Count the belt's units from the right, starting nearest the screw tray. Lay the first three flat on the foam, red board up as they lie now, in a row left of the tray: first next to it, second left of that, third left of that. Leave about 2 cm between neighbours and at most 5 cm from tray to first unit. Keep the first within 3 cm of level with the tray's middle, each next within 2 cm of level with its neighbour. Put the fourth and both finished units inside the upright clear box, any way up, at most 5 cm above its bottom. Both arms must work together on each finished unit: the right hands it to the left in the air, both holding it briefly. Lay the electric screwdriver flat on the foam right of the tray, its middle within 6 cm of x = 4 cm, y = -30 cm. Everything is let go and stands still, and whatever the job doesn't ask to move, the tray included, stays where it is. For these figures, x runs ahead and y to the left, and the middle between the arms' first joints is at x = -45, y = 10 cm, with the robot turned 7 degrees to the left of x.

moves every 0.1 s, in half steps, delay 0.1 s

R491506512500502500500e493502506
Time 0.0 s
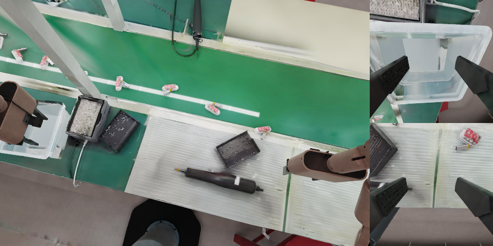C573 R586693268501600499598499481082e606658224 L376692301496600493489493401082e332653279

R458524540502510502500e468508520
R422542579506518501500e437516537
R389556607510522500500e409516551
R362564626515524495500e388512556
R348562633522522489500e369504556
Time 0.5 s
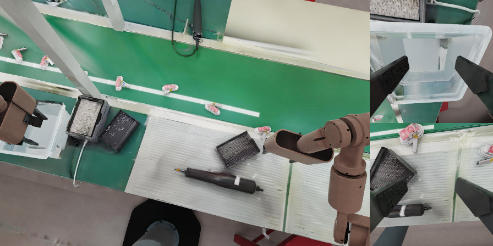C573 R571702287503600506594499465082e593659231 L376692301496600493489493401082e332653279

R339550633529518483500e362496552
R341534620533512482500e360488542
R344512607537504481500e367482530
R362494589535498484500e386478520
R388484566530496489500e412480512
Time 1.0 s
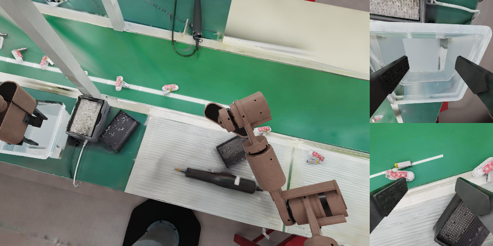C573 R534710321521592534587498451082e562657242 L376692301496600493489493401082e332653279

R424488536518496496500e444488505
R465498508504496499500e474496502
R487502497
R492504494
R492504494
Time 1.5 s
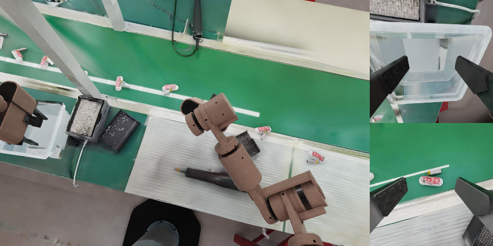C573 R522708328524586545588500453082e550655244 L376692301496600493489493401082e332653279

R492506494
R494506493
R497504497
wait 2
R501512504500504500477
R504522509500508500477
R504526509500508500490
R504524509500508500500 Le486486501
R505526511500508500500 Le484482502
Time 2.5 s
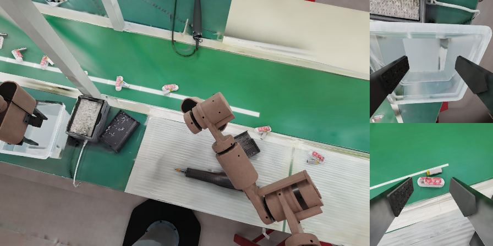C573 R523712330526586544586500449061e549655243 L376692301496600493489493401082e332653279

R505526511500508500500
R501516506
R501510504e503490505
R503512505e505490505
R505506505500500498468
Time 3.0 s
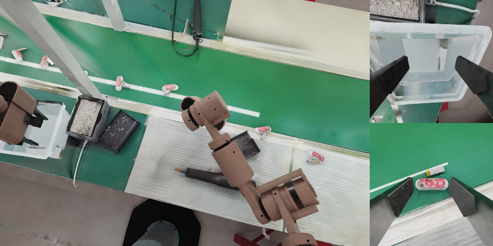C573 R523717332527586542583501445060e546654244 L376692301496600493489492401082e331651280

R502502502500500500468 Le492490500
R500500500500500500485 Le492492500
R500502500500500500486
R500500500500500500486
R493454489 L500452500
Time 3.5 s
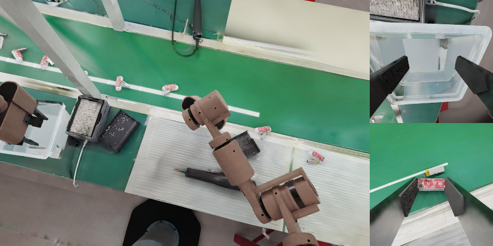C573 R524718332528586542583500444043e546653244 L376692301496600493489492401082e330650280

R485408479 L500404500
R491436490 L503432503
R498482500 L503480503e495478507
Le492488500
hold
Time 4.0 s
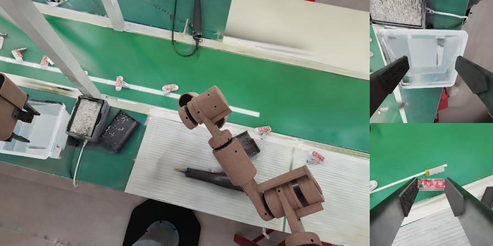C573 R522706330528586543583501445043e547650246 L376680301496600493488493401082e332642284

hold
hold
R493500489e502504498
R476500456e505516493
R459504417500502500490e507530486
R454508387e510536479
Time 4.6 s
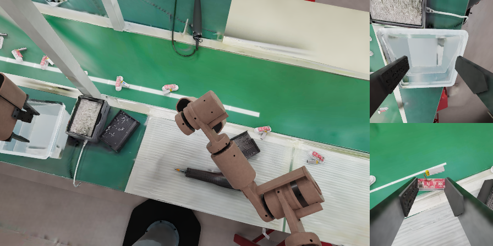C573 R519706323529586542582501443043e547652245 L376680301496600493488493401082e331642284

R455512375e512538479
R466510387e510534481
R483508426e507522486
R493504471e503510495
R499502494
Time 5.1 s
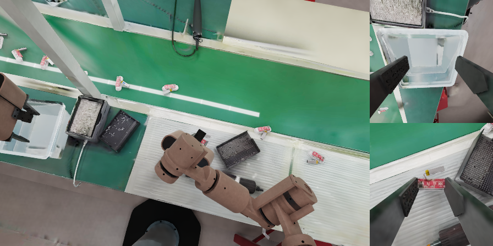C573 R510709298528586542583500444043e549659241 L376680301496600493488493401082e331642284

hold
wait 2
L518504500498500498500e509498504
L563516498490502494500e530490516
L616528494484504491500e558482530
L652536492479504490500e582472537
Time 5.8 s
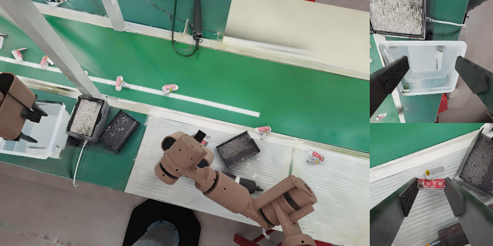C573 R510709298528586542583500444043e549659240 L385683300499599488488488401082e336640286

L668542491477500491500e595466538
L663544494482494494500e600464533
L643542498489492496500e592464524
L612534503493492497500e573470516
L569522505498494498500e547482508
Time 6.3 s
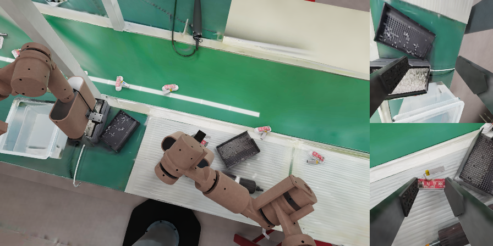C573 R510709298528586542583500444043e549659240 L425694299507596473490474404082e357632294

L525508502e517492502
L506500501
hold
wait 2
L506504501500498498500e500500500
L527512508501494496500e508500500
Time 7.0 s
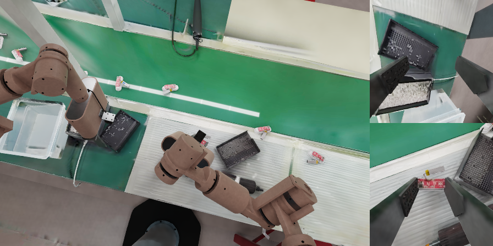C573 R510709298528586542583500444043e549659240 L431695299507596472492473404082e363630295

L554522521503490493500e523496501
L575532534506486488500e533494501
L591538547507482486500e539494501
L602542561511478483500e547492500
L605542575514476482500e551492499
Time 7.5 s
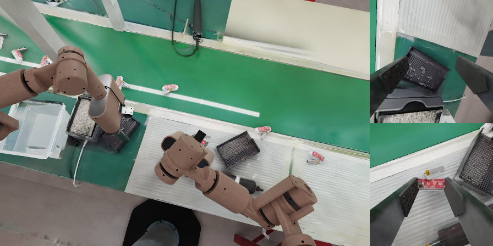C573 R510709298528586542583500444043e549659240 L449703308521595479502478403082e370629295

L600538590519476483500e554492496
L595532602523478483500e556490495
L588520607527480482500e552490494
L573510606527480484500e548492493
L561500599526484486500e543494492
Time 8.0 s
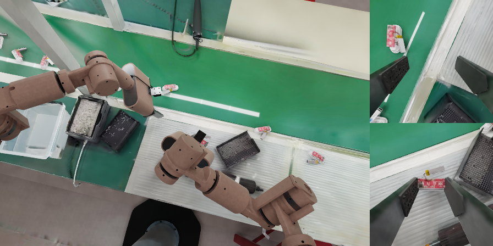C573 R510709298528586542583500444043e549659240 L474712334539592504521495402082e383626294

L550492583522488489500e537496492
L537488561518492490500e527496494
L521492536511496493500e514496497
L507498513e508498498
L502500502
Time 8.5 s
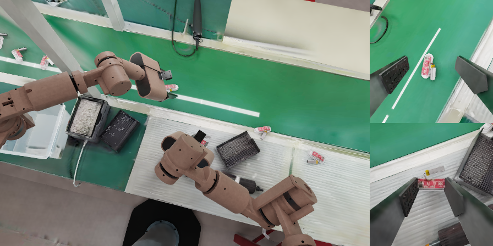C573 R510709298528586542583500444043e549660240 L483710351546586521530508405082e390625293

hold
hold
hold
R500512502 L505504505500500500460
R503522503 L509510512500500500460
R503528505 L513514511500498500475
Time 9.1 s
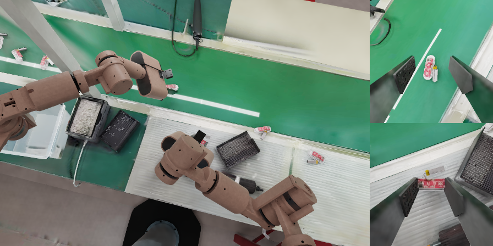C573 R510710298528586542583501444043e549660240 L484710353546586522530509405053e392626292

R503528505 L514514509500498500487
R501524504 L510512508500500500495
R500514502 L512516506
R502508502 L513522505
R502506502 L515526505
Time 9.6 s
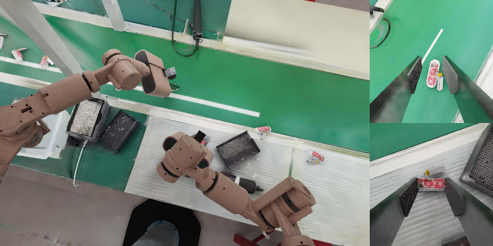C573 R510715299528586542583501444043e550662239 L486713356546586523530509405035e400629289

R500506500 L515524501
R500504500500502500518 L511512495498498500465
R500502500500502500518e501492506 L507504494498498500465
R500500500500500500507e503492505 L503502497500500500486
L500502500500500500486
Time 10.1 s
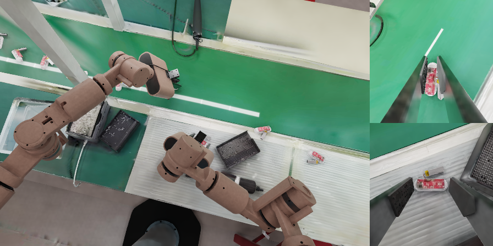C573 R511717299529586542582500443060e550662239 L489717356545586523531509405015e410632283

L500500500500500500486
hold
R491454490 L488454494
R485406481 L477408489
R487434489 L476430495e424442544
R494480499 L482474512
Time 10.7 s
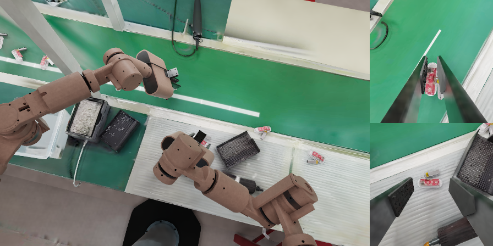C573 R510706297529586542582500443060e549658241 L487708354546586522531508405015e399626289

L497498503
hold
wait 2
R525502513497498497500e520494506
R589502541491492490500e568474517
R664490571484488485500e623446525
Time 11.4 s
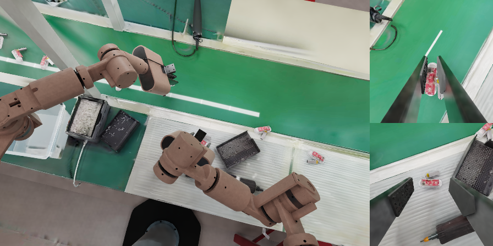C573 R513705298529587540584497445060e553655243 L486706355545586523531509405015e396623291

R716468584482490486500e654420520
R725444578486494491500e659408507
R696434558491498498500e636414492
R631450534e591442487
R557474516e539474493
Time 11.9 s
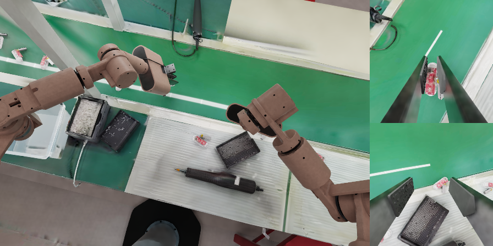C573 R561695316534588532587484454060e585637245 L486706355545586523531509405015e396623291

R511494504
hold
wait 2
R517508492497500503500e515500495
R563528471485502507500e547500479
R616548443473508514500e580498457
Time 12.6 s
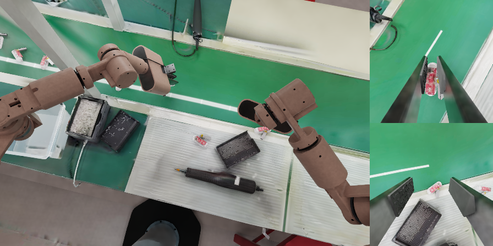C573 R567695315532590530588484455060e592634243 L486706355545586523531509405015e396623291

R651556416468516522500e605496437
R662550402470520529500e615492419
R655536397475520534500e612488407
R638518405485520532500e596484406
R608504426494518526500e574484420
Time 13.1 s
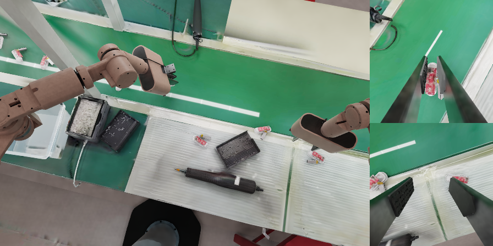C573 R604707293511599503585493448060e616633226 L486706355545586523531509405015e396623291

R571498453497514515500e543488447
R530498481499506504500e516494480
R505500497
hold
hold
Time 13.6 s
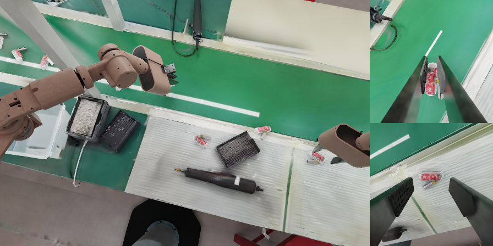C573 R616707285501600501581499442060e625631216 L486706355545586523531509405015e396623291

hold
L508498488500506500490e500498500
L528496453502522500490e498488502
L547494409502540500490e493478506
L548496376502554500490e491470506
L538502352500560500490e489464507
L520508344498558500490e487462507
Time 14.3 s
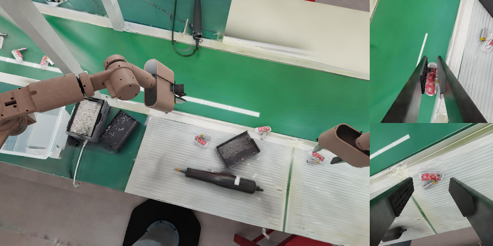C573 R616707285501600501581499442060e625631216 L495706336550586510503510401015e396620292

L502512354498550500490e487466505
L490510383496538501490e489472505
L488506429498522502490e494482501
L494502473500508500490e496494501
hold
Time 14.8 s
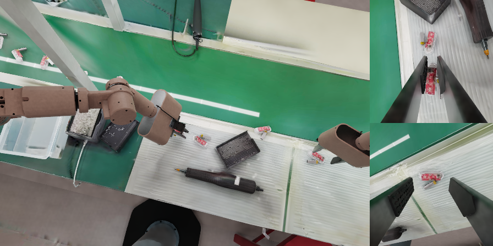C573 R616707285501600501581499442060e625631216 L496708302549586488462508408015e393612293

hold
hold
hold
L502512502500504500490
L504524501500510500490
L506528499498512500490
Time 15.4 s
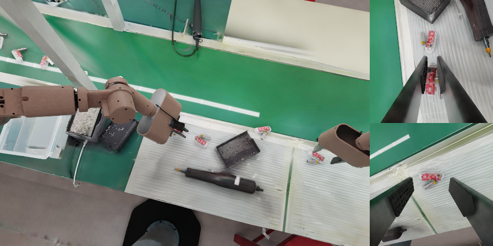C573 R616707285501600501581499442060e625631216 L496709304549586487460510409015e393613293

L507528496498512500490
L507524496498508500490
L505518495
L503512497
L502506498500500500518
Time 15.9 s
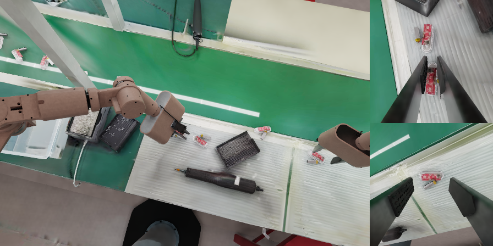C573 R616707285501600501581499442060e625631216 L497715303548586483453509412015e397621291

L502502498500500500518
L500500500500500500508
hold
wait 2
L495472503
L487444505
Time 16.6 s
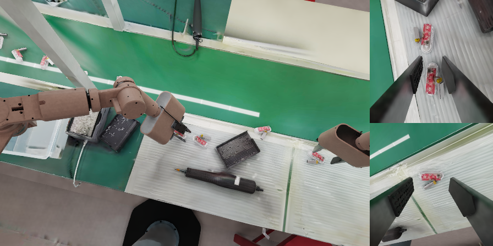C573 R616707285501600501581499442060e625631216 L497715303548586483453509412032e397621291

L483430508500500500530
L482430512502500500530
L489458507502500500509
L497486503
hold
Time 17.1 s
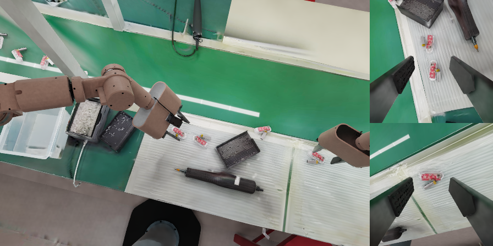C573 R616707285501600501581499442060e625631216 L494701304548586483453510413061e392611293

hold
hold
L490510509505504503500e502502500
L465532528517514511500e508500498
L433556556532528523500e515496495
L400568584543540535500e523492493
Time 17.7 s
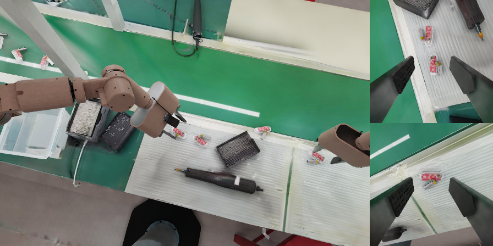C573 R616707285501600501581499442060e625631216 L489706308542590487445514417061e393611293

L375564608551550546500e527490492
L361546628553556554500e529490491
L353522638551558560500e528490489
L357494639547556561500e526490490
L372472632540552561500e524492490
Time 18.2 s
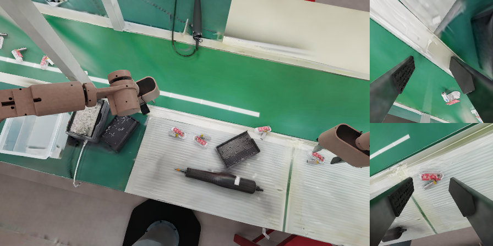C573 R616707285501600501581499442060e625631216 L454718340498598522408507463061e399609291

L395456614531542556500e523496491
L424456583522530544500e519498492
L458470549514518526500e509496496
L484488518504506509500e504498499
L498498502
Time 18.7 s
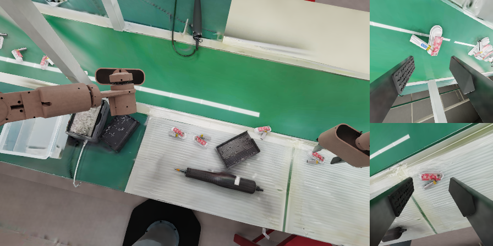C573 R616707285501600501581499442060e625631216 L433710362473584546404476489061e404608289

hold
hold
hold
hold
L495510507500500500476
L492520512500500500476
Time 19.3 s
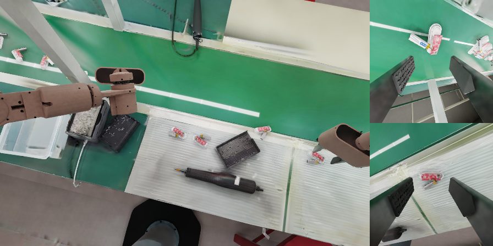C573 R616707285501600501581499442060e625631216 L433709362473584547404475490061e404608289

L491524512500498500490
L491524512
L491526512
L494520510
L495514507
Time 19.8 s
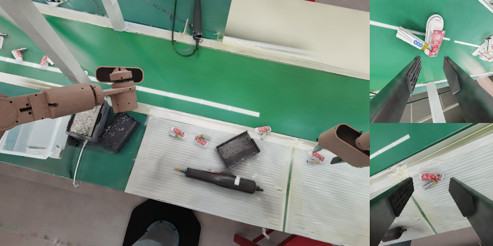C573 R616707285501600501581499442060e625631216 L430715366472584547404475489038e404613289

L497514507
L498510502500498500462
L498504500500498500462
L500500500500500500485
L500500500500500500485
